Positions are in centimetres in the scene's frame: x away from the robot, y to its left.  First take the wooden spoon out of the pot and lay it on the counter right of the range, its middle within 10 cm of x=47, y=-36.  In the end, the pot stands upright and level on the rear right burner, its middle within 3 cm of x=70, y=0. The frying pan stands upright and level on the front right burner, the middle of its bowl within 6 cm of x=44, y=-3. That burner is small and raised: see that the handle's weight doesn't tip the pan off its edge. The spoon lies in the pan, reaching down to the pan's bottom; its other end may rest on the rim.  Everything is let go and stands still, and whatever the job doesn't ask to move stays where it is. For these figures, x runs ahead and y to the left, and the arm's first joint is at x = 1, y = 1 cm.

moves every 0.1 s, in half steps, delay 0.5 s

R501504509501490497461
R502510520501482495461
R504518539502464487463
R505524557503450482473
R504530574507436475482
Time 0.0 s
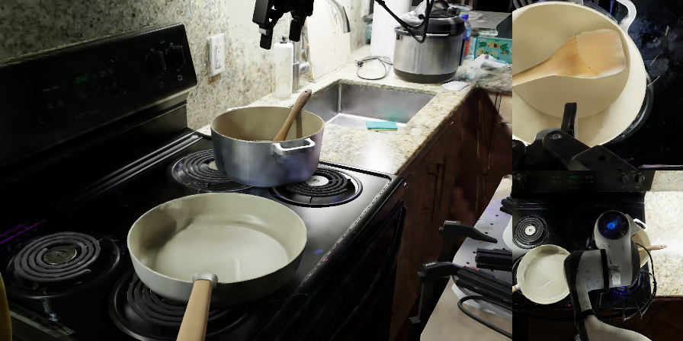C524 R508559521488599509439499421087e623468467

R500534583506428471491
R497536587507422468500
R496538588507420468500
R497538587507418468500
R497538587507418468500
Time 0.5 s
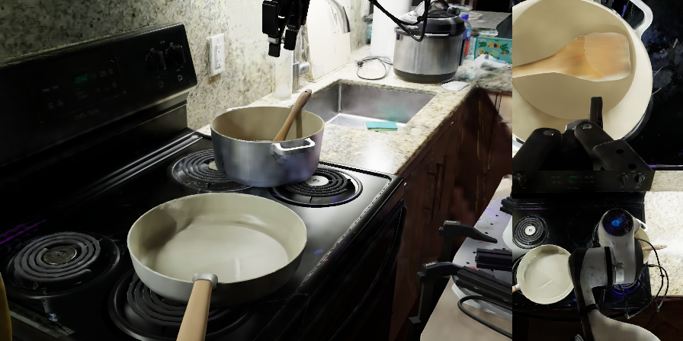C524 R510563527492599508457504410048e619468470

R498538584507418468500
R500538583507418468500
R501542581506418466500
R501544578507418468500
R498546573505422469500
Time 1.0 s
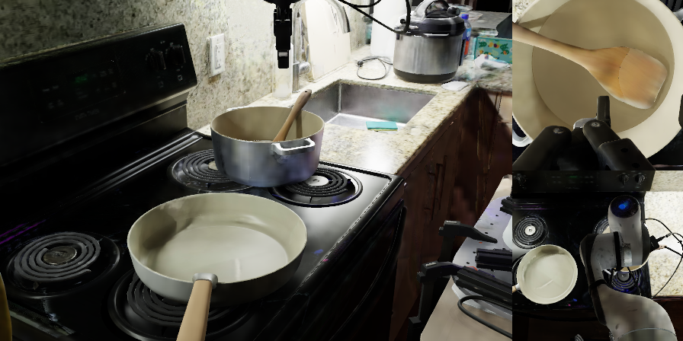C524 R511572541505599512507512401048e608470478

R494546566507424473500
R490544554508432477500
R491542544507438480500
R490536531505452485500
R491530521503460489500
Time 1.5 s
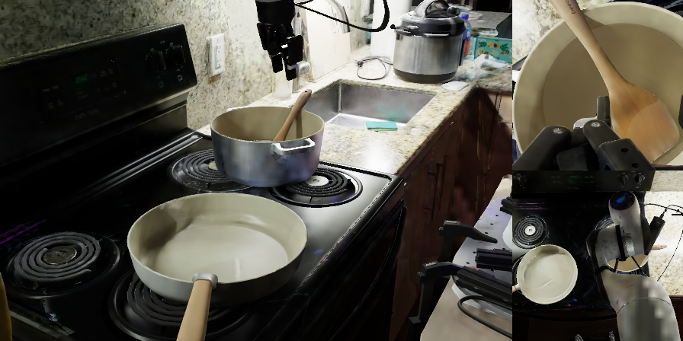C524 R513581553517596521557508418048e599472484

R492516514503474494500
R494506510503484498500
R493498508503490501500
R494496506501492502500
R494496506501494502500
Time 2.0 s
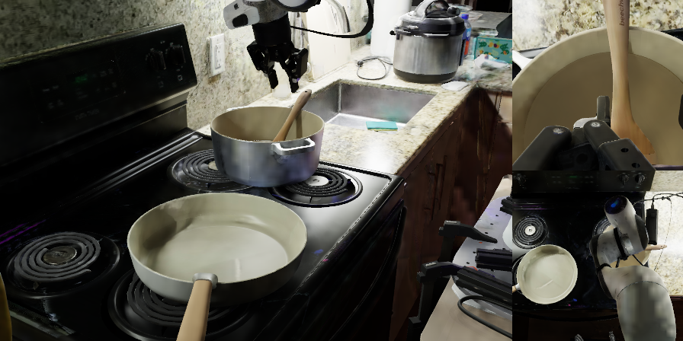C524 R513590559521593530582500443048e593475487

R494496506501494502500
R496496505
R499496505
R502498503
hold
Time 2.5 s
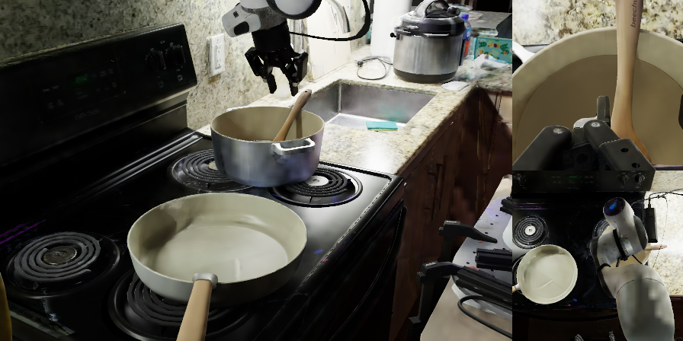C524 R513591560521593531585499448048e592475488

hold
hold
hold
hold
hold
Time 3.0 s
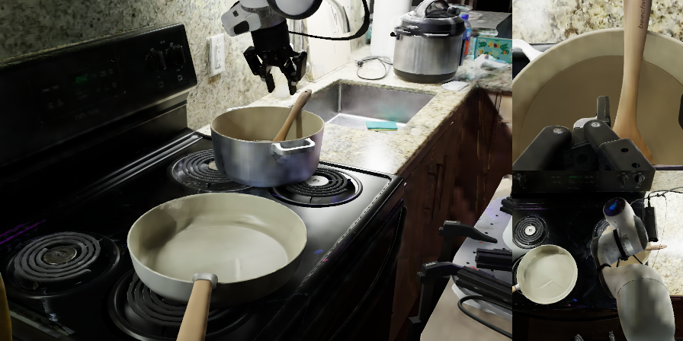C524 R512591561519593532586499450048e592475488

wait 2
R505512504
R508526509503502501500
R514552520
R516574528
R516584532502506499500
R515588533502508499500
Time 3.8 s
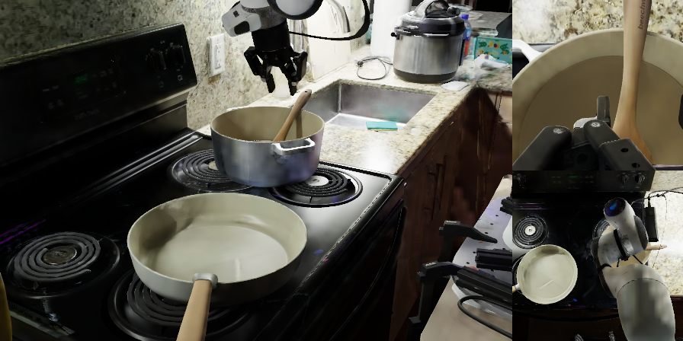C524 R512591561519593532586499450048e592476488

R508574530502508499500
R504562528502508499500
R500544523503506501500
R498534520503506501500
R496522516503506501500
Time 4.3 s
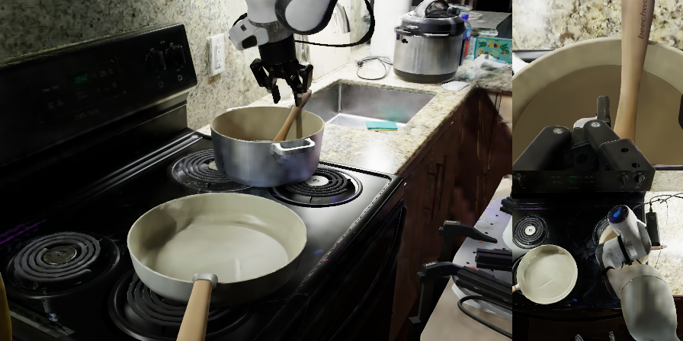C524 R516601564519593533587499450048e590477491

R495516515504506500500
R494512513504506500500
R494510513503506501500
R494510510
R494510510
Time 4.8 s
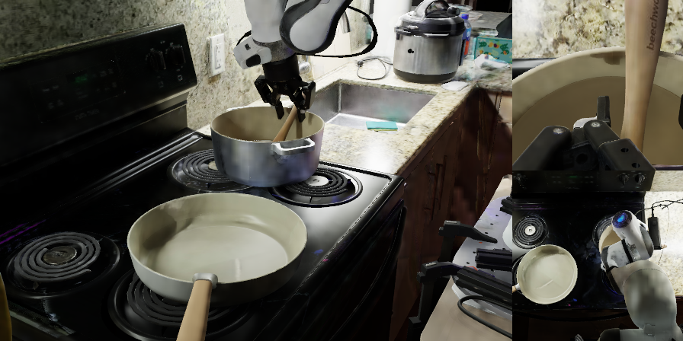C524 R518608566520593532586499450048e587479494

R494510510
R493506508
R491504505
R492500502
R495498499
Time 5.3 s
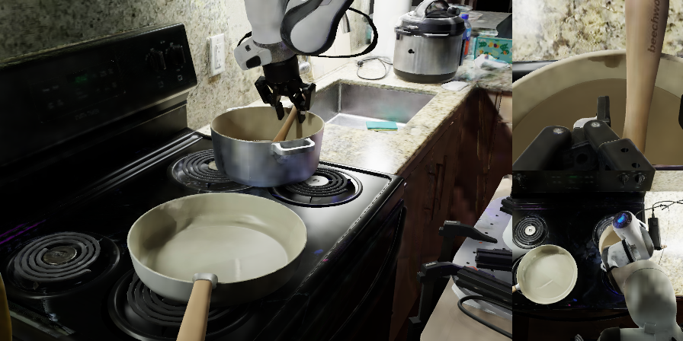C524 R518609567520593532586500448048e587480494

hold
R503498498
R504498500
R506498499
R503498498
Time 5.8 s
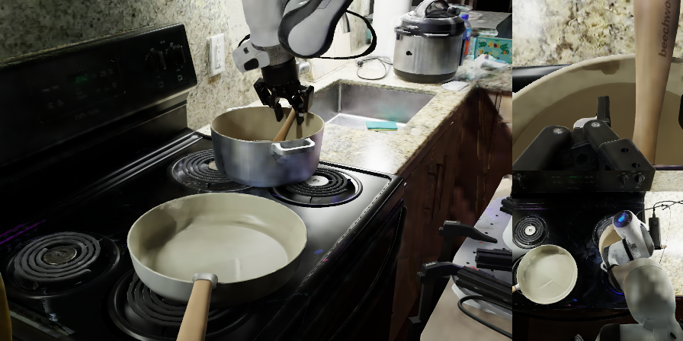C524 R517610568520592533585500447048e585481495

R503498498
R503498498
R503498498
R503498498
R503498498499500498460
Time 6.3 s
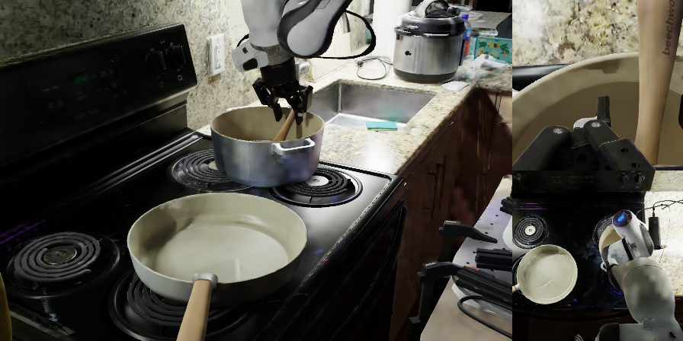C524 R516610568520592533585501447048e585481495

R503498498499500498460
R503498498499500498460
R501498497500498500464
R499498498500498500473
R499498498500498500483
R499498498500498500484
R499498498500498500484
R499498498500498500484
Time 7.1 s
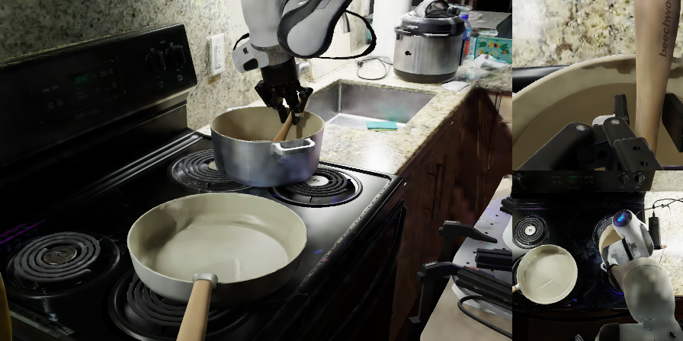C524 R517610568521592533585500447018e585481495

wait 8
R505480504497500502490
R507462508493500504490
R513426514486502508490
R519398517481504511490
R527374526474504515490
R533362534471504517490
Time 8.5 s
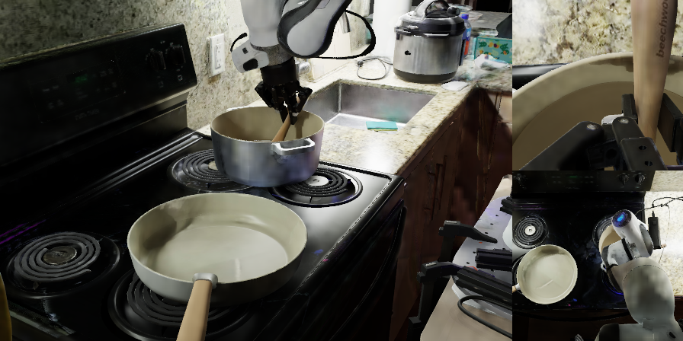C524 R517610568520592533585500448017e586480494

R549382548472504519490
R561408562473504518490
R581454580477504516490
R595488595479504512490
R606514607481504511490
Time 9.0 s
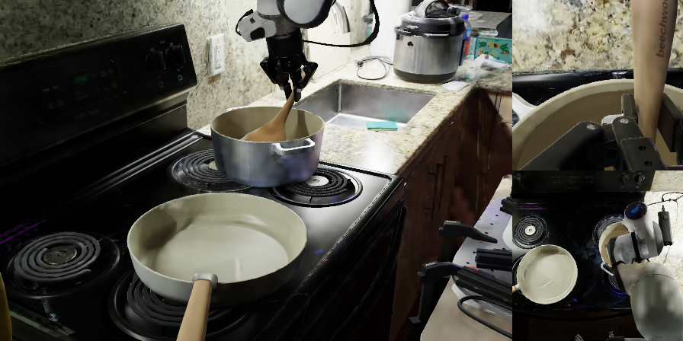C524 R520592573515596524585500448017e594476492

R608526613481506511490
R606530619484506512490
R602534624484506512490
R600540625484506512490
R597544627484506512490
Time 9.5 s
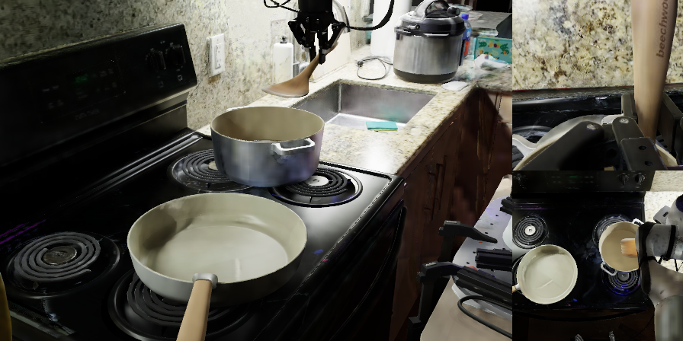C524 R538580587508599513585500447017e603473492

R588566620484506512490
R580586613485504511490
R556620592485504511490
R539644575487504510490
R512668553489502509490
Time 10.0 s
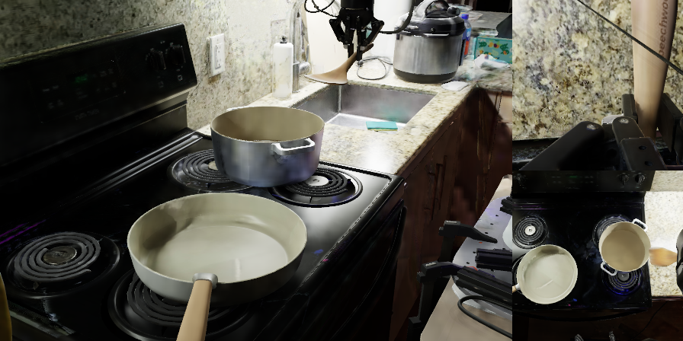C524 R562584607503600504583500444017e604477502

R495680540492502509490
R482680529494502510490
R479672524497504511490
R483650522499504510490
R485632522499504510490
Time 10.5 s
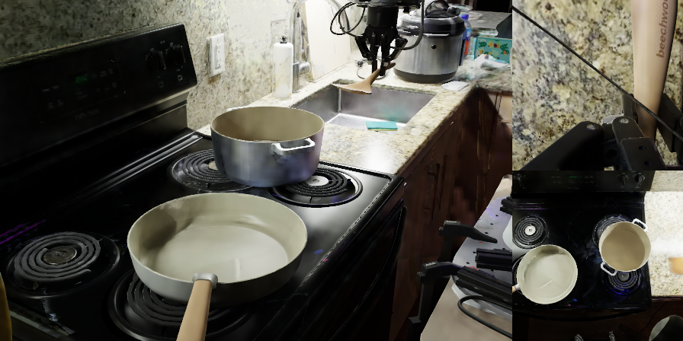C524 R577602620500600495582498443017e602486517

R488604523499504510490
R489586525501504509490
R489568525501504509490
R488558523501504509490
R490548522501504509490
